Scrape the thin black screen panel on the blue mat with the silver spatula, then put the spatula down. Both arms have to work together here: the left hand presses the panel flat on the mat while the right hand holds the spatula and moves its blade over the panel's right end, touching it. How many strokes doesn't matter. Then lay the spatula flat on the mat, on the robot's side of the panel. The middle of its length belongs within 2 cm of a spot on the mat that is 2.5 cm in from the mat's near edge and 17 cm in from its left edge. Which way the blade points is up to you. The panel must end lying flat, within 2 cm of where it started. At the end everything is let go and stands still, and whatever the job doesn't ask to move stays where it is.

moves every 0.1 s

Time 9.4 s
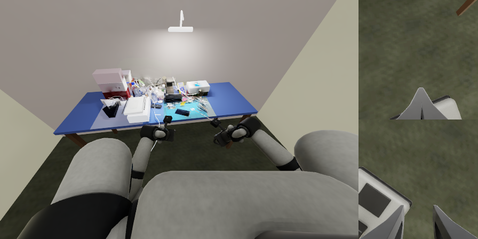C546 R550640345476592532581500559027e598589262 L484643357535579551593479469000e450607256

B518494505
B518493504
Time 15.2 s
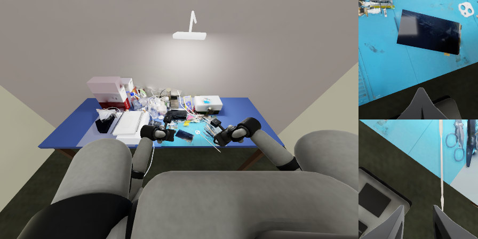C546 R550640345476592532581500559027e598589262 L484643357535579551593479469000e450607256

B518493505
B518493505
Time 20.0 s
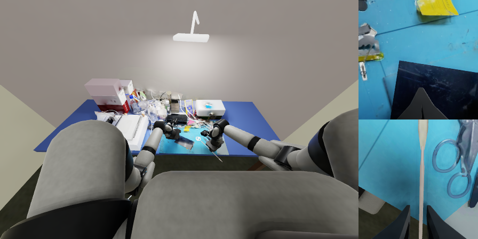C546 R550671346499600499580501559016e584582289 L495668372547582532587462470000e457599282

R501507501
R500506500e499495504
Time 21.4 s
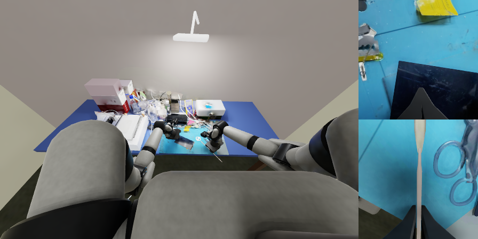C546 R550674346499600498580502559005e583581291 L495668372547582532587461470000e457599282

R501500500
R501499500
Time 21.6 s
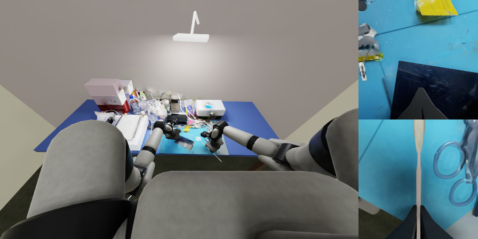C546 R550673346499600498580502559003e583581291 L495668372547582532587461470000e457599282

R502499500
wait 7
R500495500 L501501500
R500491500 L501502500
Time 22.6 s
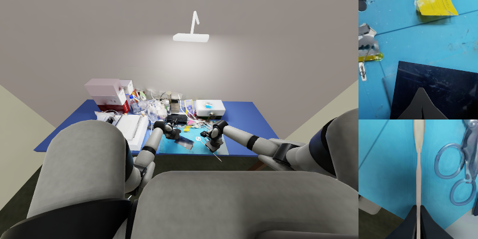C546 R549672346499600499580502560003e584581291 L495669372547582532587461470000e457599282

R501486501499496498498 L501503500
R502484501498493497498 L501504501
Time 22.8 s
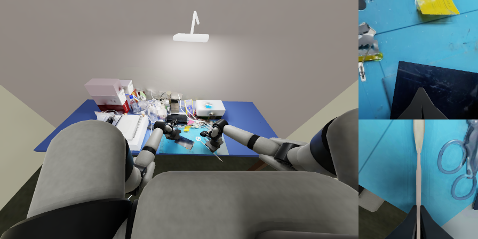C546 R549670345500600496578502562003e584579291 L495669372547582532587462470000e457599282

R498482506498487496498 L502504501
R498481512499483494498 L502503501
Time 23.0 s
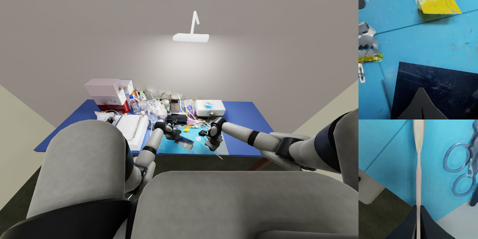C546 R549667345503600495571501570003e584575295 L495670372547582532587462470000e457599282

R497484515498483494498 L502503501
R491485519499483495498e480467526 L501502501
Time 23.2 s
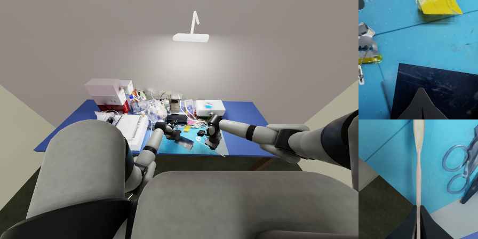C546 R549665347509599492562501578003e581569299 L496671373547582532587462470000e458599282

R488487521499482495498e475470525 L501503500
R486489522499482495498 L500503498
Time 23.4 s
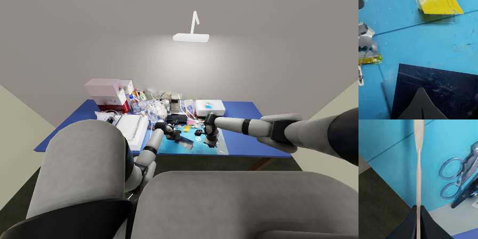C546 R547663350513599492551500586003e576563304 L496671373547582532587462470000e458599283

R486492523499482495498 L499504496
R485495519499483496498 L498504496
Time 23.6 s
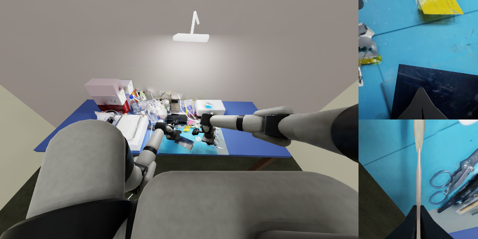C546 R544663353518598492540500591003e571560307 L496671373547582532587462470000e458599283

R489496513500489498498 L499503497
R492498511499491498498 L500503497
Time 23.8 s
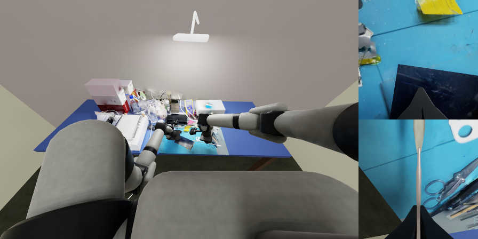C546 R542662355519598493534500594003e567558308 L496671373547582532587461470000e458599282

R495502509499490497498 L500503497
R493501509499490497498 L499503497
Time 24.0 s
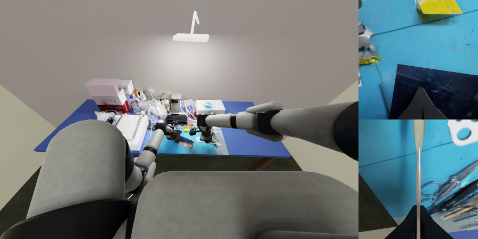C546 R543663357522597493529500596003e565558309 L496671373547582532587461470000e458599282

R492500508499491498498 L499504496
R494499507500495499498 L499503496
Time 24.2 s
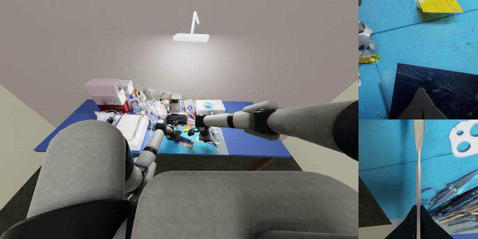C546 R541663358523597494523501597003e563558309 L496672372548582532587461470000e458599282

R498502505500497499498 L498503496
R499505503500497499498 L498503497
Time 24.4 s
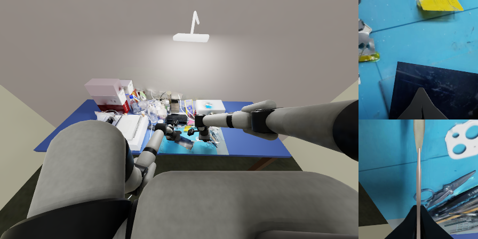C546 R541663359524597495521500598003e561558310 L496672372548582532587461470000e458599282

R497507502500496499498 L498504497
R497504501 L499503497
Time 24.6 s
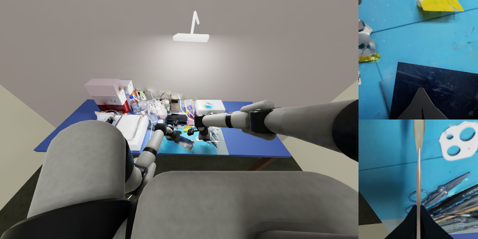C546 R541663360525597496519499598003e560558310 L496672372548582532587461470000e458599282

R498503499 L499503497
R499502499 L498503496
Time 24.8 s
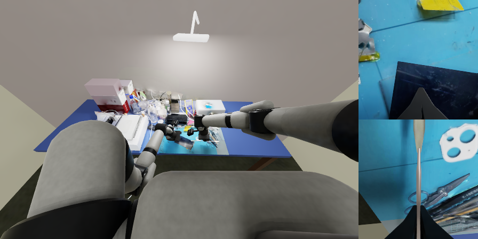C546 R540664360525597496519499598003e560558310 L496672372548582532587461470000e458599282

R499502499 L499503497
R499502499 L499502498
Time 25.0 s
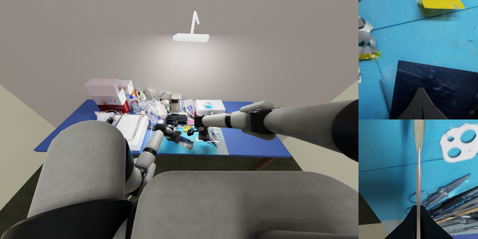C546 R540664360525597496519499598003e560558310 L496672372548582532587461470000e457599281

R499502499 L500502498
hold
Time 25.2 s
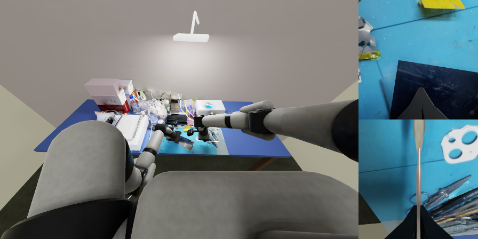C546 R540664360525597496518500598003e560558310 L496672372548582532587461470000e457599281

L499501499
L499501499
hold
hold
hold
L500501499
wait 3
L499502499
L499502498
L500502499
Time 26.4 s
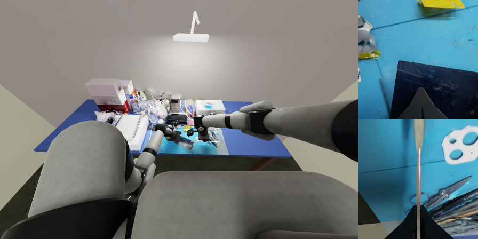C546 R540664360525597496518500598003e560558310 L496672372548582532587461470000e457600281

L500502499
L499502499
L499502498
L500502499
L500502499
L499502499
L499502499
L500502498
L500502498
L499502499
L499501499
R494505500 L500501499
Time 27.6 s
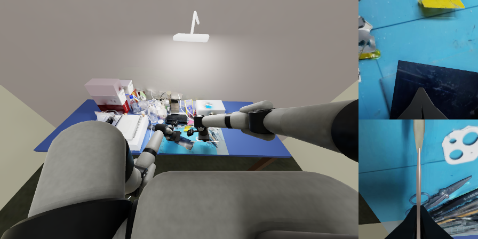C546 R540664360526597496518499598003e559558310 L496672372548582533587461470000e457600281

R488510499
R491509493
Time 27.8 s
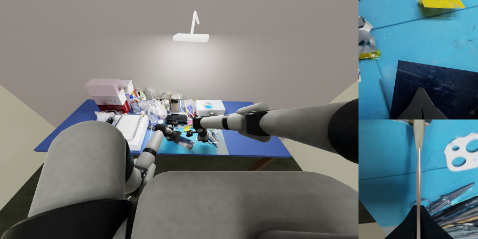C546 R539666360526596496518499598003e558560310 L496672372548582533587461470000e457600281

R498504490
R509501491
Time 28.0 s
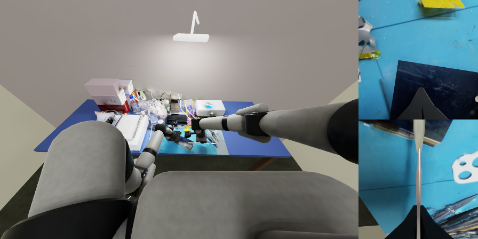C546 R536667358524597496516500599003e558560309 L496672372548582533587461470000e457600281

R518503490
R509502495
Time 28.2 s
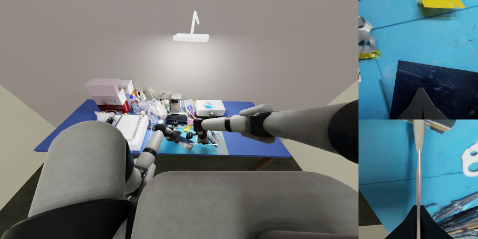C546 R539668356525597496516500599003e561560309 L496672372548582533587461470000e457600281

R497502499
R488503500
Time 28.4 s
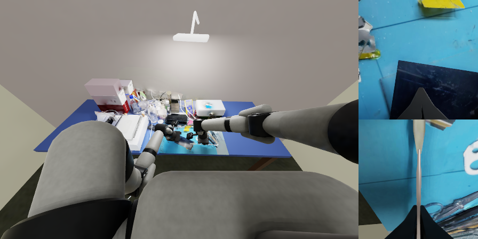C546 R539668356525597496517500599003e560561309 L496672372548582533587461470000e457600281

R484503500
R490501501
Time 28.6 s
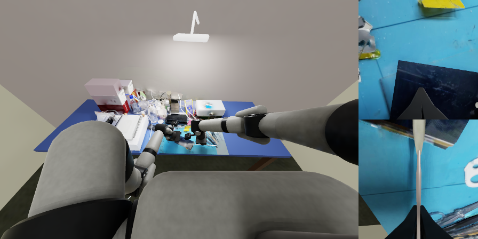C546 R535669356525597496517500599003e557562309 L496672372548582533587461470000e457600281

R500500497
R507500494
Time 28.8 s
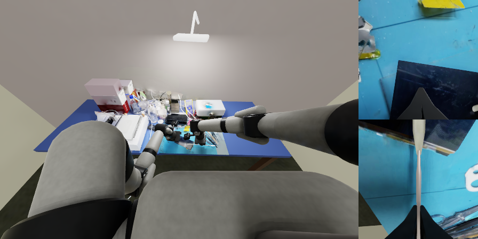C546 R534669356525597496516500599003e557562309 L496672372548582533587461470000e457600281

R509501494
R510501494
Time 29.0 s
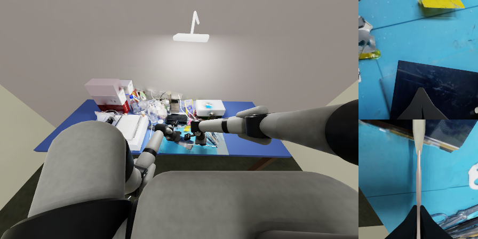C546 R536669355525597496516500599003e559562309 L496672372548582533587461470000e457600281

R510501493
R509502493
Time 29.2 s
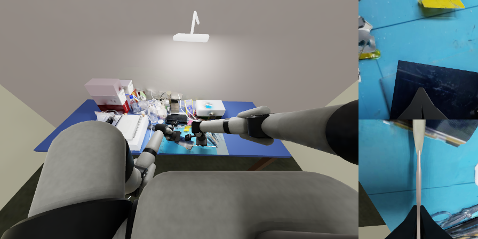C546 R536669354524597496516500599003e560562308 L496672372548582533587461470000e457600281

R510502494
R508501495
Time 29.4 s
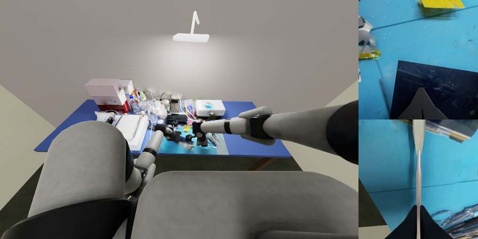C546 R537669353524597497516499599003e561562308 L496672372548582533587461470000e457600281

R506501496
R504501497
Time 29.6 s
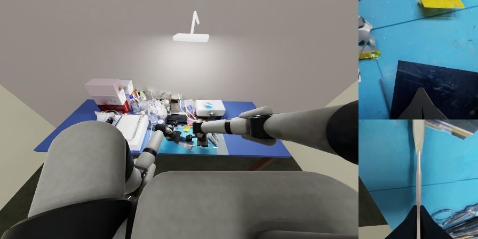C546 R538669353525597497516499599003e562562308 L496672372548582533587461470000e457600281

R504500498
R504500498
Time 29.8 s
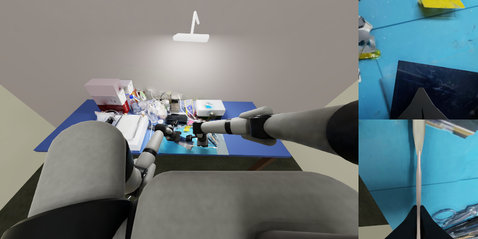C546 R538669353525597496517500599003e562562308 L496672372548582533587461470000e457600281

R503500499
R502500499
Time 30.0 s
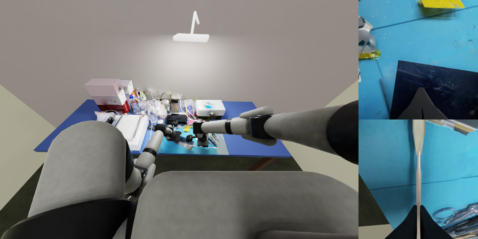C546 R538669352525597496517500598003e562562308 L496672372548582533587461470000e457600281

L500500500
hold
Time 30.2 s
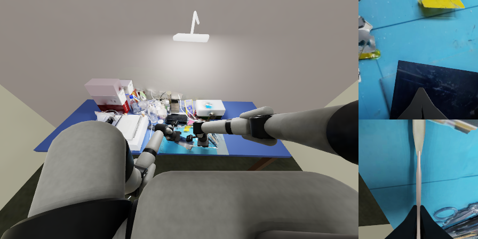C546 R539670352525597496518500598003e562562308 L496672372548582533587461470000e457600281

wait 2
R500497500 L501496505
R499495500 L502492510
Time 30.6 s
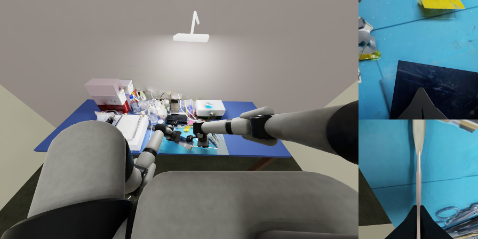C546 R539669352525597496518500598003e562562308 L496672372548582533587461470000e457599281

R499491501 L494480508
R499489502 L486469505
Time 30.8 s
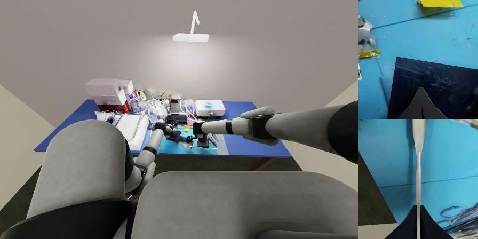C546 R538669350525597495518501598003e563562308 L496671371547583530587461470000e457599282

R500489504 L485467506
R495491499501499501498 L478473503
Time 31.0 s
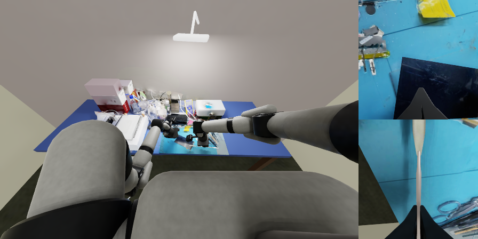C546 R538667351525597495518500598003e564560308 L493665372548582531587461469000e454599281

R489494493 L474474500
R486495492501499502498 L469473500
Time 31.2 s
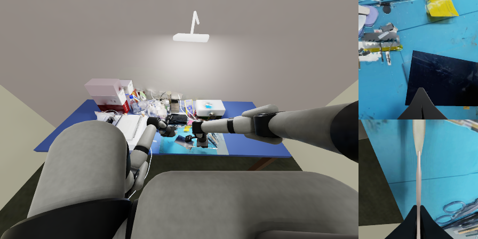C546 R536666349524597496517500599003e565560308 L486659371547583531588462470000e450598279

R490496497 L483481501
R484498499500499502498 L485481501
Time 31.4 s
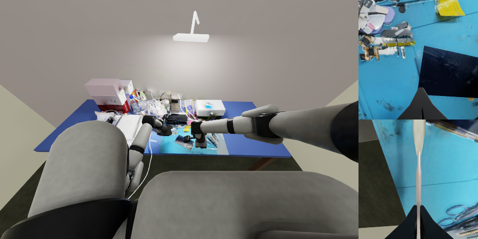C546 R534665348523597496516500599003e565560308 L481657371546583531588463470000e447598278

R477500500501499502498 L479476499
R468500500501498503498 L472470501
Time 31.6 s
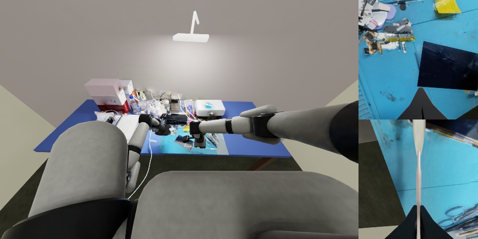C546 R530665347522597497516500599003e563561308 L477653370547583531587462470000e444597277

R474500501501498503498 L481480502
R476500501501499503498 L485480501
